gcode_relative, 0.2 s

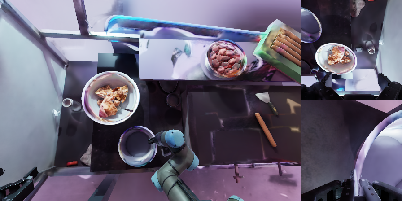R 423 -72 88, -6 22 -97, -25 94 23, 5. L 373 359 543, 47 -3 -88, 3 100 -1, 88. Camera 473 18 993, 22 -8 -97, -2 -100 8

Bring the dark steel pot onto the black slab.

T1 G91 G1 X0.4 Y-0.5 Z-6.3 A0.0 B0.0 C0.0 S0.0
